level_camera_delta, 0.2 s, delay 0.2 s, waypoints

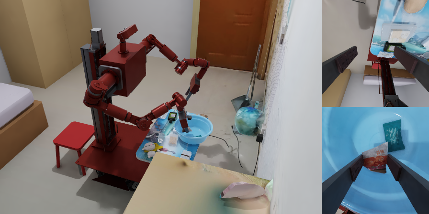R 175 1209 1512, 26 95 15, 7 14 -99, 47. L 194 1139 1804, -42 91 5, -11 1 -99, 80. Camera 1279, 0 56 83, 100 0 0

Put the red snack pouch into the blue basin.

R496520510499500500482 L497502497500500501499
